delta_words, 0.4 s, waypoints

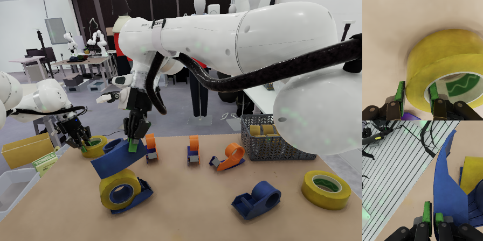R -168 324 489, -23 84 -50, -65 25 72, 4. L -490 520 795, 29 96 -8, 26 0 96, 28. Camera 569, -3 45 89, 100 7 0

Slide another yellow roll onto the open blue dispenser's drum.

R tipaway 0 close 4 L right 13 up 92 near 42 tipaway 2 cw 17 close 28
